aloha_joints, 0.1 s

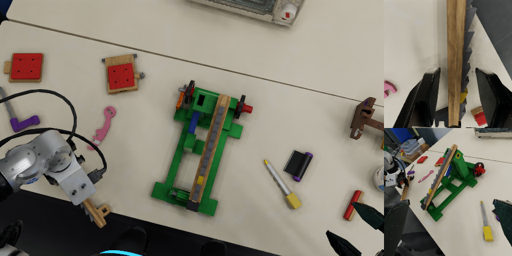R joints 32 -82 -55 10 78 41 82, 205 -273 219, 52 81 -25, 67 -58 -46, 81. L joints -64 94 -69 -21 2 -3 -80, 184 245 30, -18 13 -98, -78 59 22, 36. Camera 143 -40 808, 25 6 -97, 23 -97 0
[-1.123, 1.642, -1.202, -0.363, 0.033, -0.053, -1.391, 0.44, 0.567, -1.425, -0.956, 0.180, 1.365, 0.717, 1.433, 0.99]

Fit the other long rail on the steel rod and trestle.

[-1.100, 1.628, -1.220, -0.359, 0.060, -0.046, -1.364, 0.44, 0.567, -1.425, -0.956, 0.180, 1.365, 0.717, 1.433, 1.00]
